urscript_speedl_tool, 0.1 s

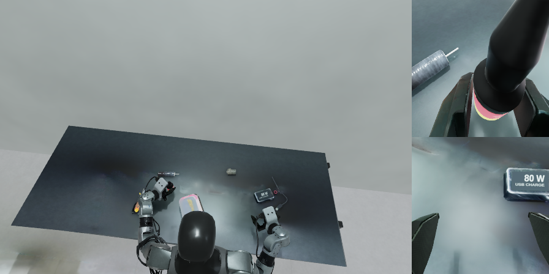R 288 1109 318, -28 62 74, 94 2 34, 82. L -152 1147 470, 65 47 60, 69 -2 -72, 32. Camera 1217, 2 82 57, 100 -2 0

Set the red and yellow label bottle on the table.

speedl(in_tool([0.000, 0.000, 0.000, 0.00, 0.00, 0.00]), a=5) # right
rq_move(0) # right
speedl(in_tool([-0.062, -0.015, 0.025, 0.00, 0.00, 0.00]), a=5) # left
rq_move(255) # left
